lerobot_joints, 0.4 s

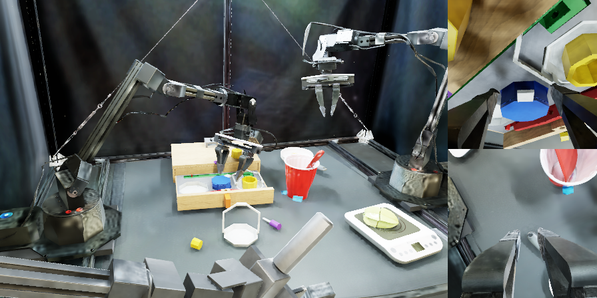R joints -55 -5 13 26 103 -114, 153 -247 226, -51 13 -85, 45 88 -13, 14. L joints 25 40 -23 -6 92 -17, 157 55 51, -23 26 -94, -76 -65 0, 48. Camera -745 287 525, 90 -21 -39, -23 -97 1
{"right_j1.pos": -55.1, "right_j2.pos": -5.2, "right_j3.pos": 12.8, "right_j4.pos": 25.7, "right_j5.pos": 102.7, "right_j6.pos": -114.0, "right_grip.pos": 23, "left_j1.pos": 24.6, "left_j2.pos": 40.1, "left_j3.pos": -22.7, "left_j4.pos": -6.0, "left_j5.pos": 91.8, "left_j6.pos": -17.1, "left_grip.pos": 77}

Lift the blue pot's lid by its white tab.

{"right_j1.pos": -55.1, "right_j2.pos": -5.2, "right_j3.pos": 12.8, "right_j4.pos": 25.7, "right_j5.pos": 102.7, "right_j6.pos": -114.0, "right_grip.pos": 24, "left_j1.pos": 24.2, "left_j2.pos": 39.4, "left_j3.pos": -22.3, "left_j4.pos": -5.6, "left_j5.pos": 91.9, "left_j6.pos": -16.2, "left_grip.pos": 9}
